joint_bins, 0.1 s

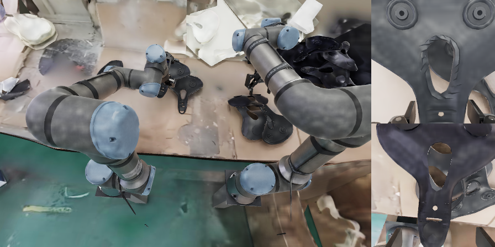R joints -79 -98 -97 -107 90 -1, 403 -362 198, -51 -10 -85, 20 -98 0, 87. L joints -97 -93 -123 -38 92 7, 487 117 124, 28 0 -96, -24 -97 -7, 66. Camera -172 -22 959, 46 1 -89, 6 -100 2

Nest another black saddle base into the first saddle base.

128 128 128 128 128 128 254 121 127 128 130 131 114 74
